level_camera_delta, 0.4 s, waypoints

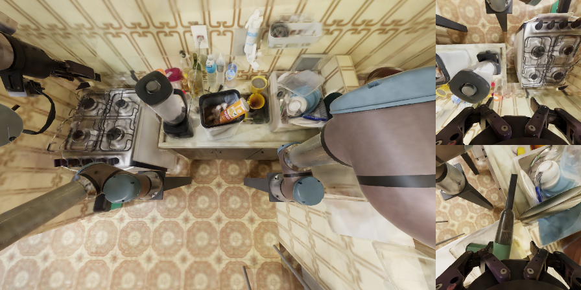R 741 529 127, 3 100 3, 40 -4 91, 88. L -454 343 329, 0 89 45, -100 -2 4, 87. Camera 833, -1 97 25, 100 1 0

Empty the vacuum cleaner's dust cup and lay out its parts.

R516522462496525504500
